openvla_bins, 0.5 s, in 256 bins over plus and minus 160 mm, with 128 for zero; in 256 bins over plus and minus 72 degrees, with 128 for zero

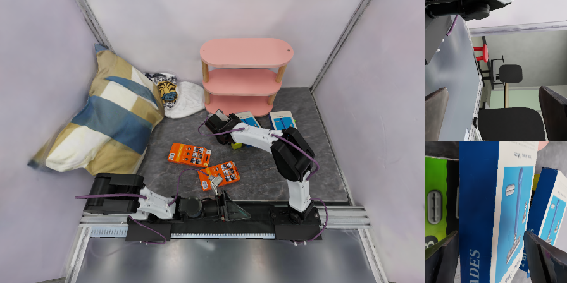R 144 -54 889, 40 -33 85, 55 -66 -51, 60. L 108 257 646, 99 -11 8, 3 -40 -92, 84. Camera 855, -3 -50 -87

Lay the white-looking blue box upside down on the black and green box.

105 142 132 128 128 129 182 126 123 134 134 122 130 132
